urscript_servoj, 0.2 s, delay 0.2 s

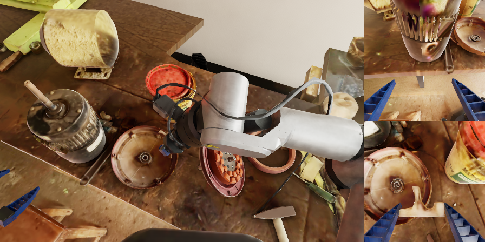R joints -96 -53 60 -110 93 -74 122, 393 22 111, 29 37 -88, 78 -63 -1, 77. L joints 34 38 72 -130 -73 -82 -56, 244 409 117, 75 -33 -57, -39 -92 2, 102. Camera 128 -15 659, 51 2 -86, 5 -100 0
servoj([-1.6721, -0.9226, 1.0517, -1.9272, 1.6219, -1.2990, 2.1289]) # right
rq_move(62) # right
servoj([0.5964, 0.6705, 1.2605, -2.2754, -1.2793, -1.4291, -0.9795]) # left
rq_move(0) # left

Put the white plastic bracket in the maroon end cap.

servoj([-1.6462, -0.7311, 1.1246, -1.8914, 1.7502, -1.1805, 2.0533]) # right
rq_move(105) # right
